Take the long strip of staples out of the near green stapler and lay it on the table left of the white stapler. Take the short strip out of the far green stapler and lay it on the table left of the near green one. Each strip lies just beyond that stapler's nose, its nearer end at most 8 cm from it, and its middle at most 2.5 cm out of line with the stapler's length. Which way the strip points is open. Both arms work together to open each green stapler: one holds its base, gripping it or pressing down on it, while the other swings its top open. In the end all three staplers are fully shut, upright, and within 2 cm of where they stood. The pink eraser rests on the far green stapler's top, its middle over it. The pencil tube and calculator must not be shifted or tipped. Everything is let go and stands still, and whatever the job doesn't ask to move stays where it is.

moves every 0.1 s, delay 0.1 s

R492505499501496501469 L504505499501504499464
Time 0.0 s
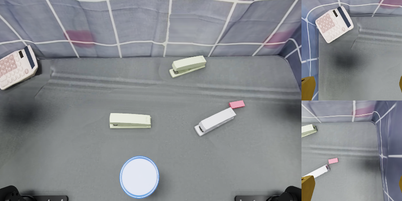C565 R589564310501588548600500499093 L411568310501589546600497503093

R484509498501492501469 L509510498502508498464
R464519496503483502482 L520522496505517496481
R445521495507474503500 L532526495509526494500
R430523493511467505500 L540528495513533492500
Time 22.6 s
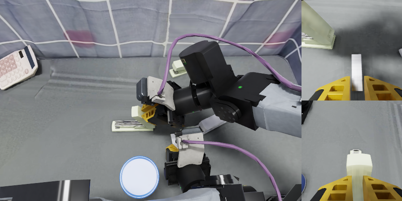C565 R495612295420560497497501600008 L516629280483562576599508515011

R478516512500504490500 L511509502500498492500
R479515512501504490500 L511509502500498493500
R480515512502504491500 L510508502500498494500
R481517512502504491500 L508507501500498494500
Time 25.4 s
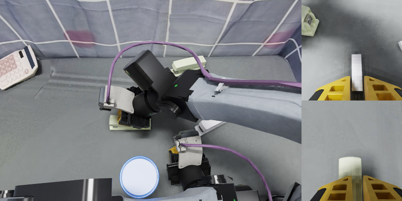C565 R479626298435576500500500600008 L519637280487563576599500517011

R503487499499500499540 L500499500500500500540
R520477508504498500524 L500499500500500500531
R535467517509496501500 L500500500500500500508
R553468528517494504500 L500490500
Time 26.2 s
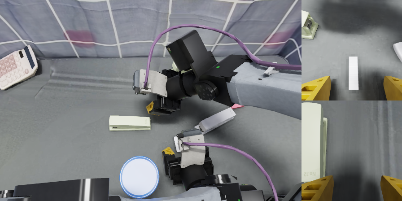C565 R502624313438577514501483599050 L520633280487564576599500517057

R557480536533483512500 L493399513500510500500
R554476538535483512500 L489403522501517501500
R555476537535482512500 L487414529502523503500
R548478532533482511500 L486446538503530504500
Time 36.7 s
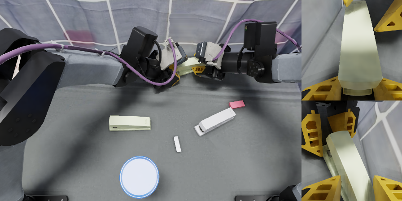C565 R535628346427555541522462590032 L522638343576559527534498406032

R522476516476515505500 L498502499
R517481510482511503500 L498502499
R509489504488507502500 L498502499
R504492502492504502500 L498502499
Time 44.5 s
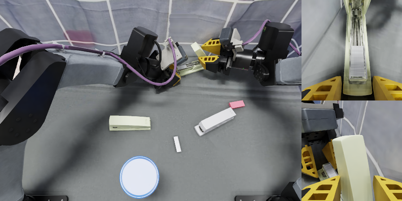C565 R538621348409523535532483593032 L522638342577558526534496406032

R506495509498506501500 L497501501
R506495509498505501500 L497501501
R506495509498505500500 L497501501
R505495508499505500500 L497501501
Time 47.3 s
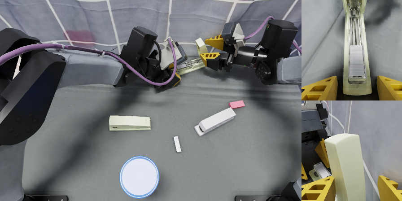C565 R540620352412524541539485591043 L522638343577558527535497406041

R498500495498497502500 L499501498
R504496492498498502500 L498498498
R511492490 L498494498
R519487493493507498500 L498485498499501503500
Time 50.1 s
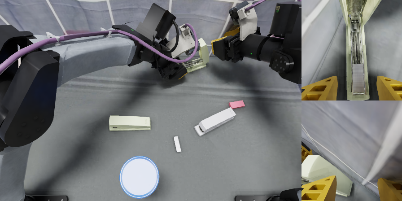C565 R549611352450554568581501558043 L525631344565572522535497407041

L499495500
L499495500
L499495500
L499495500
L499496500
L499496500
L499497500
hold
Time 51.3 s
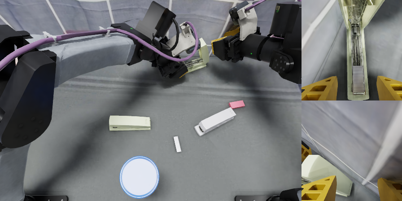C565 R549611352450554568581501558043 L525630345566572523535498406041

R500501500500500500466 L501504499500499500474
R500501500500500500482 L503505498500498500486
L504507498
L504509498
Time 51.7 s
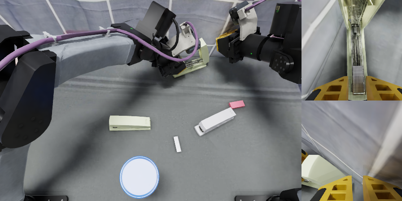C565 R549611352450554568581501558008 L525630345566572523535498406015

L503512499
L501514500
L499515499499497501500
L499516499499497502500
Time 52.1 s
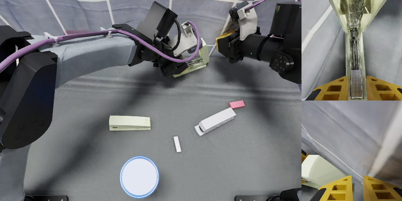C565 R549611352450554568581501558008 L527629345567570524535498406015

L498517498498497502500
L498517498498498503500
L498517498498498502500
L498517497498498503500
L498516497499498502500
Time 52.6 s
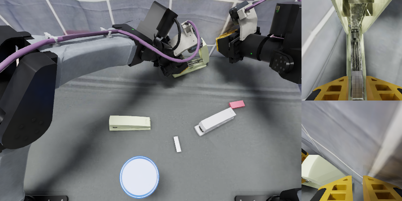C565 R549611352450554568581501558008 L527629345567570525536498407015

L498515497
L498512499
L499507501
L499506501
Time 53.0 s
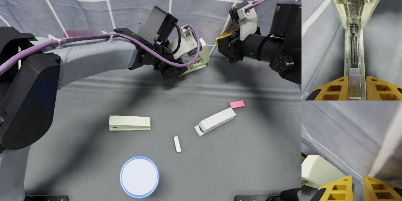C565 R549611353450554568581501558008 L527631344566571525537498407015

L499507500
L499507500
L499507500
L499507499
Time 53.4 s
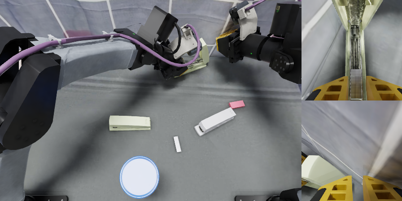C565 R549611353450554568581501558008 L527631344566571526538499407015

L499505500
L499504499
L499503499
L499503499
L499503499
L499503499
L499503499
L499503499
L499503499
L499503499
L499503499
L499503499499500501492
L499503499499500501492
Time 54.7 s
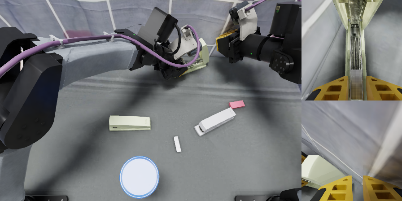C565 R549611353450554568581501558008 L527632344566571526538499407014

L499503498
L499503498
L499503498
L498503499498500501504
L498503499
L498503498
L499503497
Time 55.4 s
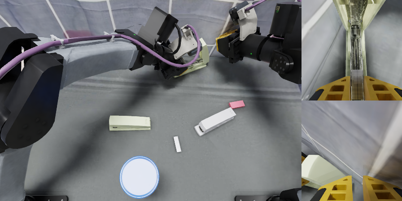C565 R549611353450554568581501558008 L527632345566570526537499407011

L499502497
L498502498
L498502498
L499502498
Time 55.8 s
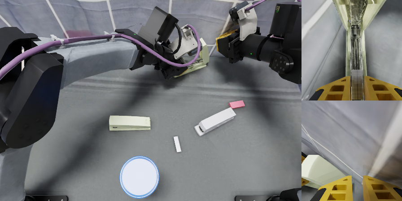C565 R549611353450554568581501558008 L527632345566571525537498407011

L499501498
L499501499
L499501499
L499501498
L500501498
L500501498
L499501498
L499501499
L499501499
hold
L499498498
L500495499
L500490499
L500484499
L500477500
L501470501
L500463501503500498500
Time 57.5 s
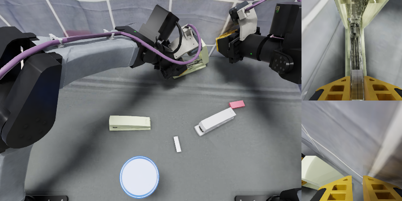C565 R549611353450554568581501558008 L526632343564574523538496407011

L499457501504500497500
L482453490506500495500
L465449478507500494500
L448446466508501492500
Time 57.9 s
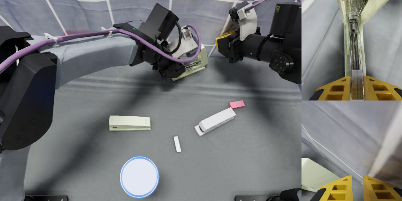C565 R549611353450554568581501558008 L522631339561577519538493408011

L441444467511501490500
R497501499500499500500 L442444472515501488500
R494502497 L447443475518502486500
R489503495499498500500 L451447477521503484500
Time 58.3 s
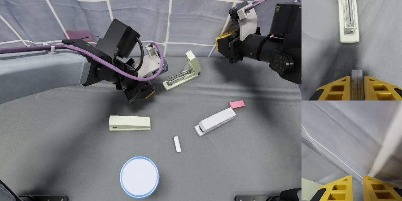C565 R549611352450554568581501558008 L497629321557581514541486410011

R484503494 L452453478522504484500
R481502493498499498500 L453462479521504485500
R480503493497501497500 L456468480521505486500
R482504493495502495500 L463472483521506487500
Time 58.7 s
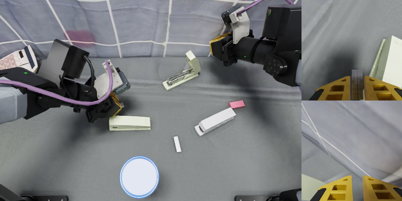C565 R543612350448555565579501562008 L476626307562577517543485411011

R485504493493503495500 L467476484520506489500
R488506493492504494500 L473481487519507491500
R488504494492505494500 L476485488517507492500
R487503496493504494500 L484492493517507494500
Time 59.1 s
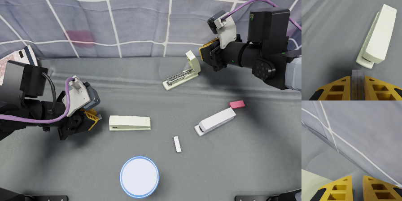C565 R537615347449560562578501563008 L462627299566572521543486411011

R487503498493504494500 L490497496516507494500
R489507498492504494500 L497499502517507495500
R489510497492504494500 L501499509518505495500
R490513497492504493500 L504497516519505496500
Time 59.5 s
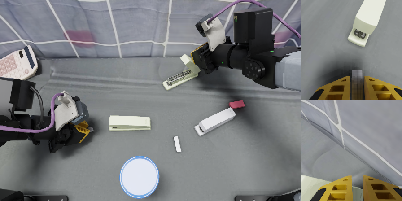C565 R532618345452566558578500563008 L457632292568571518541483410011

R491513497492504493500 L505496521519504496500
R493513499492504493500 L504493524520503496500
R494512499493505494500 L504492525520503496500
R496511500493504494500 L504490524520502496500
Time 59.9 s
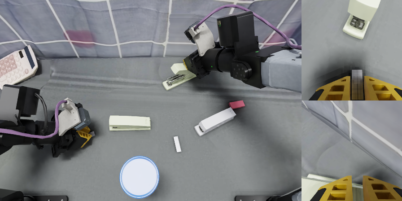C565 R527624343456573553578501563008 L457637291569570517539484409011

R497510500494504495500 L503492522518502497500
R499507501496504496500 L501494520517501499500
R500505501497504497500 L500496518515501500500
R500501502498503498500 L499497517514500501500
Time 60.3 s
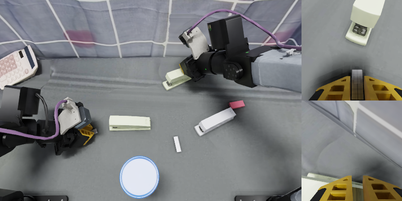C565 R526627342458576550578501562008 L459637293572567519537486408011

R500500502498503498500 L498497516513500502500
R501499502499503498500 L497497514513500503500
R501499503499503498500 L496497513512499503500
R501499502499502498500 L496497513512499503500
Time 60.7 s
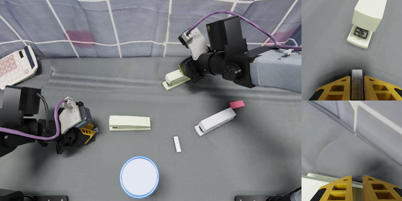C565 R526628342459576550578502562008 L459637293573565520537486408011

R501499502499502498500 L496497513512499503500
R501498502 L496497513512499503500
R500498502 L495497513512499504500
R500498501 L495497513511499504500
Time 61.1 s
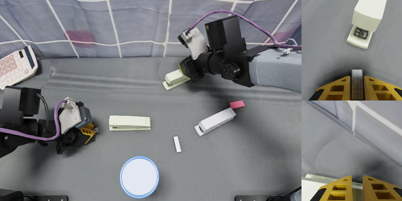C565 R526628342461577550579501561008 L459637293574565520536487408011

L495497513511499504500
L495497513511499504500
L495497513511499504500
R500501500 L495497513511499504500
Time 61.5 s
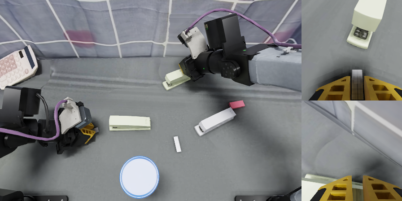C565 R526628342462578550580501560008 L459637293574565520536487408011

R500503501 L495497513511499504500
R499503501 L495497513511499504500
R499502500 L495497513511499504500
R500502500 L495497513511499504500
R500502500 L495497513511499504500
R500502500 L495497513511499504500
R499502500 L495497513511499504500
L495497513511499504500
R500502501 L495497513511499504500
L495497513511499504500
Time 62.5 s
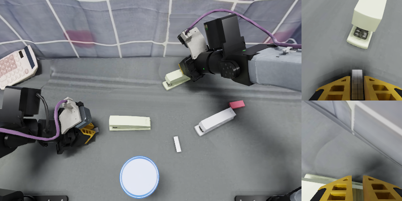C565 R526628342462578550580501560008 L459637293574565520536487408011

L495497513511499504500
L495497513511499504500
L495497513511499504500
R501501499 L495497513511499504500
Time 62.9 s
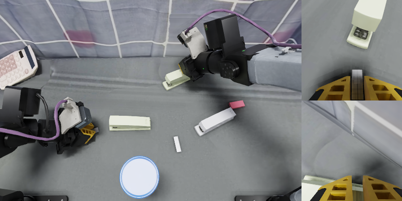C565 R526628343461577550580500560008 L459637293574565520536487408011

R501501499 L495497513511499504500
R501501499 L495497513511499504500
R501501498 L495497513511499504500
R501501498 L495497513511499504500
R501501498 L495497513511499504500
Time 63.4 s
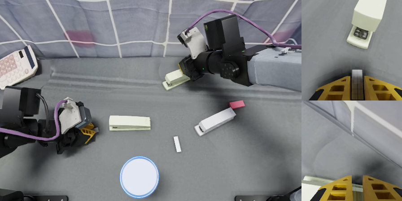C565 R526628343461577551580500560008 L459637293574565520536487408011

R501501498 L495497513511499504500
R501501498 L495497513511499504500
R501501498 L495497513511499504500
R501501498 L495497513511499504500
R501501498 L495497513511499504500
R501501498 L495497513511499504500
R501501498 L495497513511499504500
R502492498499500499536 L495497513511499504535
R503483497499499499536 L495497513511499504535
